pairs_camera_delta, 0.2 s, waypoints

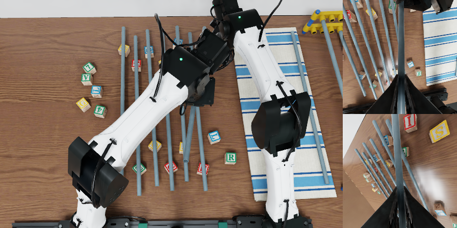R 89 -173 900, -40 16 90, 83 47 29, 12. L 61 -44 773, 13 15 98, 99 7 -14, 12. Camera 925, 0 -35 -94

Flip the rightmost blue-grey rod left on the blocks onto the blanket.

R: position x=-1 y=+0 z=+0 rotation rx=-0.1 ry=-0.2 rz=+0.4 grip=-12 | L: position x=+0 y=+2 z=-1 rotation rx=-0.2 ry=-0.2 rz=+0.1 grip=-12
